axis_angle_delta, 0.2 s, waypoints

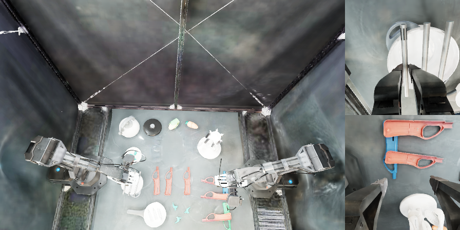R -42 -251 130, 0 0 -100, 0 100 0, 63. L -39 254 70, 1 0 -100, -21 -98 0, 7. Camera -206 45 1264, 42 -2 -91, 2 -100 3

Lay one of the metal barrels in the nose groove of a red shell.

right position: -0.7 1.0 -0.2; rotation: -0.01 0.00 -1.00 2.9; gripper: 3.3
left position: 0.0 0.0 1.7; gripper: 0.0
